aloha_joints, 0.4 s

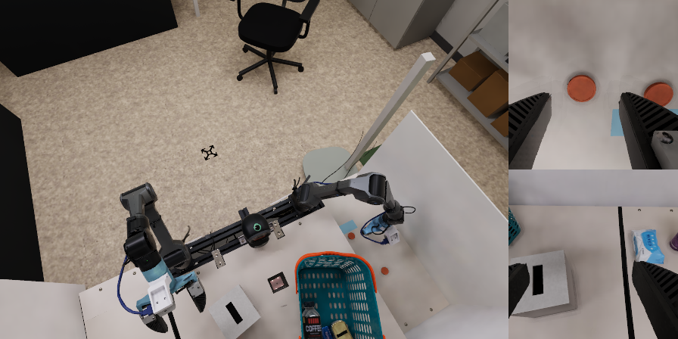R joints 1 41 -68 1 70 0, 210 -274 491, 78 4 -62, 4 -100 -1, 93. L joints 51 125 -64 -3 35 53, 219 552 48, -1 -2 -100, 0 -100 2, 61. Camera 247 -72 1352, -38 18 -91, 43 90 0
[0.883, 2.176, -1.119, -0.051, 0.616, 0.920, 0.65, 0.024, 0.712, -1.195, 0.012, 1.222, 0.004, 1.00]

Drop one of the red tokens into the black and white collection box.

[0.886, 2.217, -1.116, -0.054, 0.570, 0.929, 0.65, 0.024, 0.712, -1.195, 0.012, 1.222, 0.004, 1.00]
